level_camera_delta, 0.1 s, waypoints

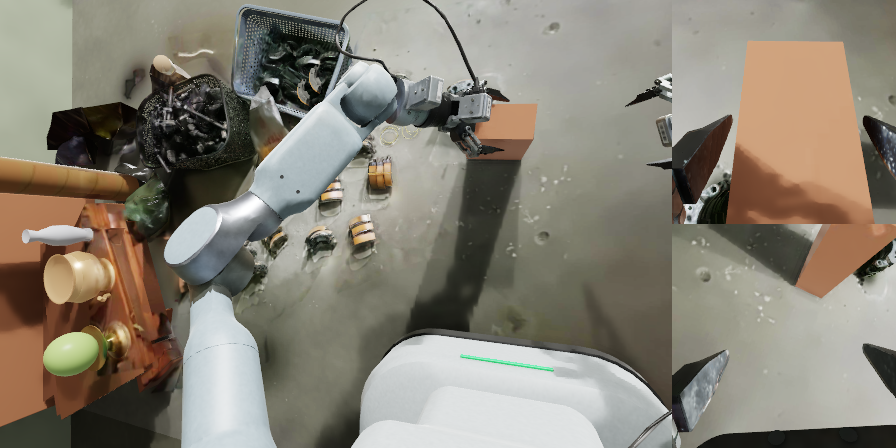R 199 766 151, -50 87 1, -32 -20 93, 101. L 0 789 194, 70 71 -7, -10 0 -99, 93. Camera 991, -41 91 1, 91 41 0

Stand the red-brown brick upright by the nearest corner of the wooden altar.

R500500501500499499501 L497500502501501500467
